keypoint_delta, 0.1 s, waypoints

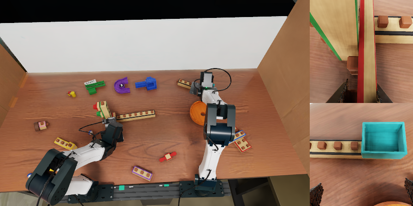R 277 856 675, 19 73 65, 95 2 -31, 89. L -217 912 437, -11 69 72, 99 -1 16, 27. Camera 964, 0 83 56, 100 0 0

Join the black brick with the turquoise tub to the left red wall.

R518501515520495512521493487 L500500500473501496527500505
